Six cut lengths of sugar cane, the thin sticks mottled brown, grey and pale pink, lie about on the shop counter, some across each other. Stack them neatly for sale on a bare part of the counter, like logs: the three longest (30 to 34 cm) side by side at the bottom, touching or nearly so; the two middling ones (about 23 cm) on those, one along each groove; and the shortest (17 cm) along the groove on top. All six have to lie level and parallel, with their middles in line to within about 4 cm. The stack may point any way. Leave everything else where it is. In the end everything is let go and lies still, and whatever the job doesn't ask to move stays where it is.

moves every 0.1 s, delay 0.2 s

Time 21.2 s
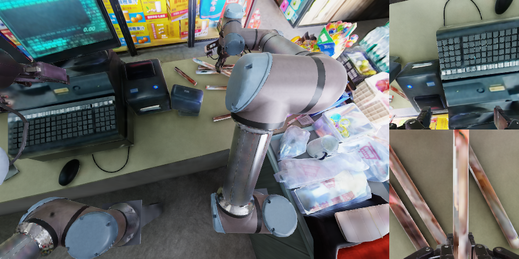C568 R545676421500600500464500407022 L412587318498588548400501493087

R516520563500464500490
R513520548499473500490
R509515530499482500490
R506511518499490500490
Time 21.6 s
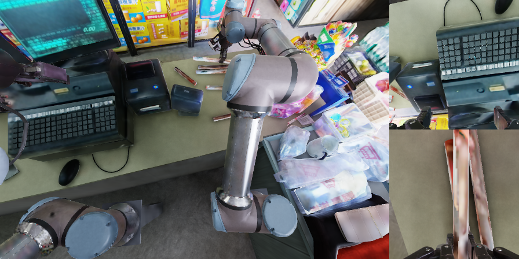C568 R549680439500600500499500400022 L412587318498588548400501493087

R504508509500495500490
R503505504
R502504502
R502503501
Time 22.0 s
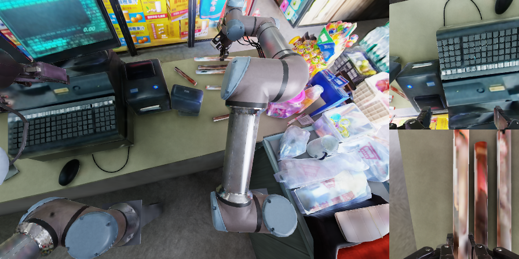C568 R550682443500600500507500400022 L412587318498588548400501493087

R501503500
R501502500
hold
hold
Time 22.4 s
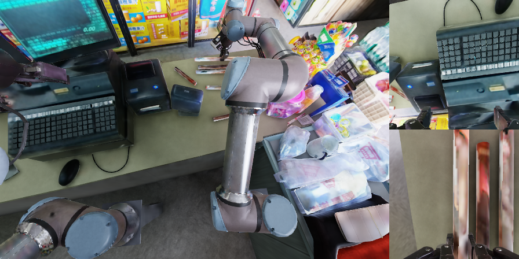C568 R550683444500600500508500400022 L412587318498588548400501493087

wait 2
R499505499
R499509500
R499513500
R499517500
R499515500
R499513500
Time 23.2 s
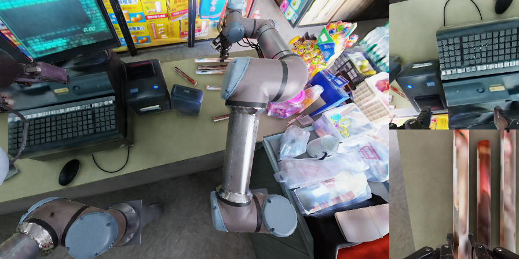C568 R550685444500600500507500400022 L412587318498588548400501493087

R500508497
R500504494
R501502488
R501499483
